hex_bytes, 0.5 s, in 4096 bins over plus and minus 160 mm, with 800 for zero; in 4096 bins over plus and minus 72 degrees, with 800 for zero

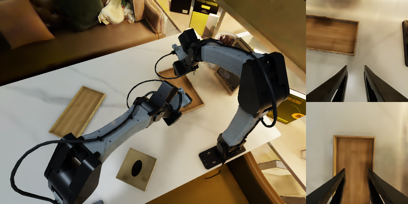R 133 618 510, -17 92 34, 90 0 44, 46. L 99 624 290, 52 80 29, 52 -2 -86, 36. Camera 710, 0 88 48, 100 0 0

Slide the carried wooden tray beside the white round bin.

7614DB94A7FA7FC80187E54D42E5A4A37824561A10
